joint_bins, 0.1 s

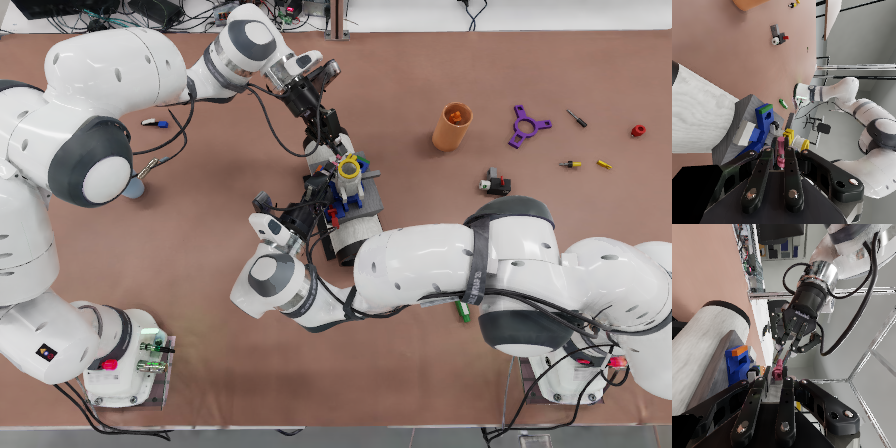R joints 80 49 4 -81 -76 71 46, 340 27 242, 87 -49 0, 0 -1 100, 19. L joints -35 33 2 -91 -60 94 30, 390 7 246, -65 -60 -47, -24 -42 87, 11. Camera -87 14 1038, 35 0 -94, -1 -100 0

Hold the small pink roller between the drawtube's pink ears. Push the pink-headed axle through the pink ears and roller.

128 128 128 128 128 128 128 1 128 128 128 128 128 128 128 1
